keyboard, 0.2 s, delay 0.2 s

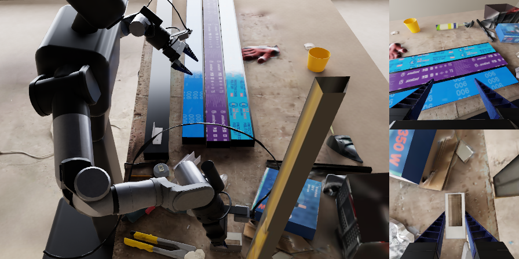R 97 1009 559, 41 91 -3, -8 0 -100, 43. L -3 869 1296, 79 58 -19, -23 -1 -97, 103. Camera 1044, 0 69 72, 100 0 0

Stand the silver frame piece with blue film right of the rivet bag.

R> f1 x15
